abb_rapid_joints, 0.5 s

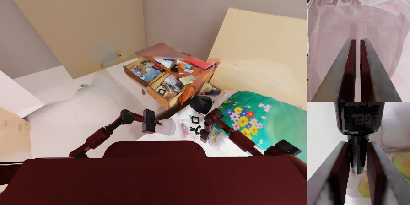R joints 132 -62 -142 -73 32 99 -19, 424 -447 66, -2 -34 -94, 77 -60 20, 14. L joints -103 -95 140 -90 -39 59 47, 461 -47 220, 5 -79 -61, -100 1 -8, 3. Torso joints 39. Base. Camera 95 3 938, 63 0 -78, -1 -100 0
T_ROB_R: MoveAbsJ [132.3,-61.9,-141.6,-73.2,32.0,98.7,-19.4], vmax, fine, tool0;
T_ROB_R: g_MoveTo 14.1;
T_ROB_L: MoveAbsJ [-102.8,-95.1,140.1,-89.5,-38.7,59.3,47.2], vmax, fine, tool0;
T_ROB_L: g_MoveTo 3.4;
Set_torso [39.0];
Set_base [0.0,0.0,0.0];

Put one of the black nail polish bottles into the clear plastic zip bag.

T_ROB_R: MoveAbsJ [132.9,-62.6,-137.1,-75.3,35.8,102.6,-15.9], vmax, fine, tool0;
T_ROB_R: g_MoveTo 0.0;
T_ROB_L: g_MoveTo 0.0;
Set_base [-0.1,0.0,0.0];
